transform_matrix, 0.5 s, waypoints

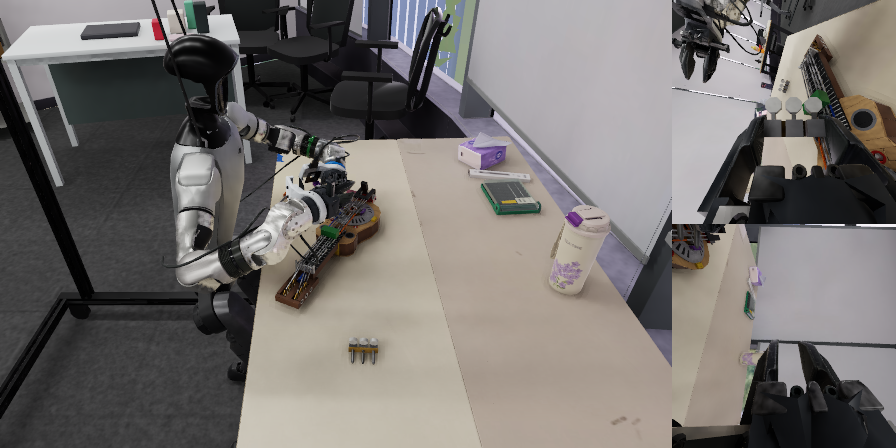R 297 -157 264, 70 72 -6, 4 5 100, 22. L 265 4 118, -3 -97 -25, -32 24 -91, 58. Camera 257 -963 768, 1 81 -59, 100 -2 0
right matrix: -0.718 0.039 0.695 0.297 0.697 0.047 0.716 -0.157 -0.005 0.998 -0.061 0.264; gripper: 0.022
left matrix: -0.946 -0.324 -0.025 0.265 -0.058 0.243 -0.968 0.004 0.320 -0.914 -0.249 0.118; gripper: 0.058

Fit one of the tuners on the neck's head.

right matrix: -0.865 -0.062 0.498 0.271 0.454 0.324 0.830 -0.103 -0.213 0.944 -0.252 0.230; gripper: 0.021
left matrix: -0.949 -0.312 -0.030 0.266 -0.045 0.232 -0.972 0.002 0.311 -0.921 -0.234 0.124; gripper: 0.043
